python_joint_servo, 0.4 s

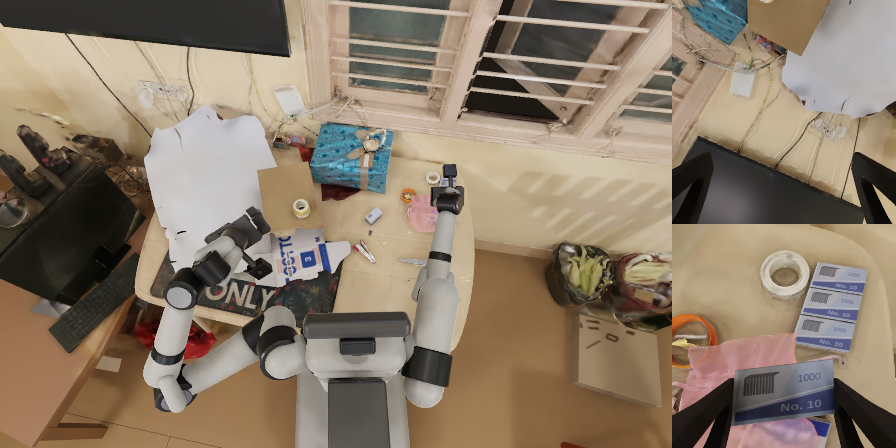R joints -10 5 17 -100 -25 68 -39, 584 -337 91, 62 2 -78, 1 -100 -1, 61. L joints 41 73 126 -140 30 -35 -92, 280 254 468, 77 2 -63, -35 85 -40, 89. Camera -153 21 1267, 47 2 -88, -1 -100 -2
right.servo_j([-0.175, 0.095, 0.293, -1.751, -0.434, 1.182, -0.677])
right.gripper.move(0.061)
left.servo_j([0.721, 1.274, 2.194, -2.441, 0.521, -0.610, -1.604])
left.gripper.move(0.089)

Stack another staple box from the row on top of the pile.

right.servo_j([-0.092, 0.159, 0.141, -1.907, -0.439, 1.225, -0.757])
right.gripper.move(0.051)
